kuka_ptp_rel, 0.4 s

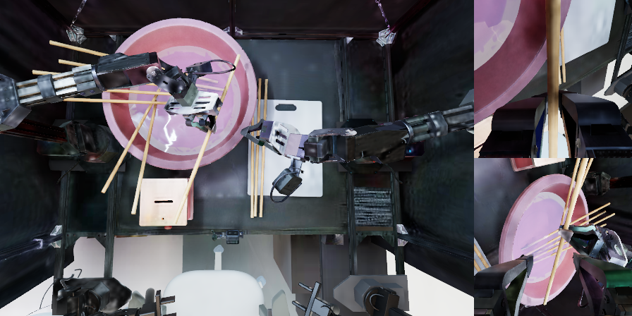R joints 13 -17 16 -28 47 -52, -19 -46 309, 18 74 -65, 17 63 76, 49. L joints 17 -5 10 -32 66 -51, 10 57 248, -38 -45 -81, -14 -84 53, 5. Camera -123 -1 862, 9 -2 -100, 0 -100 2

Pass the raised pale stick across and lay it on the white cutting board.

R: PTP_REL {A1 -3.28, A2 7.14, A3 -0.55, A4 -0.43, A5 -7.32, A6 0.32}
R: GRIP(49.6)
L: PTP_REL {A1 -0.43, A2 1.38, A3 2.25, A4 1.07, A5 -15.50, A6 4.32}
L: GRIP(0.0)
